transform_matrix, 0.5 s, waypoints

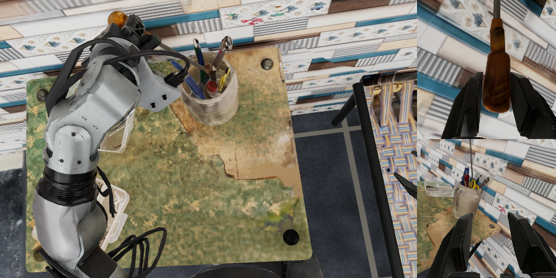R 224 -262 241, 67 74 5, 70 -66 27, 36. L 430 133 389, 81 4 -59, -34 85 -40, 25. Camera 148 -9 848, 24 9 -97, -7 -99 -11
right matrix: -0.229 0.705 0.671 0.224 0.144 -0.658 0.739 -0.262 0.963 0.266 0.049 0.241; gripper: 0.036
left matrix: -0.488 -0.335 0.806 0.430 -0.518 0.854 0.042 0.133 -0.703 -0.397 -0.590 0.389; gripper: 0.025

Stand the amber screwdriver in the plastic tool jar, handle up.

right matrix: -0.228 0.705 0.672 0.224 0.144 -0.658 0.739 -0.262 0.963 0.265 0.049 0.241; gripper: 0.037
left matrix: -0.463 -0.304 0.832 0.434 -0.405 0.908 0.106 0.128 -0.788 -0.288 -0.544 0.390; gripper: 0.000
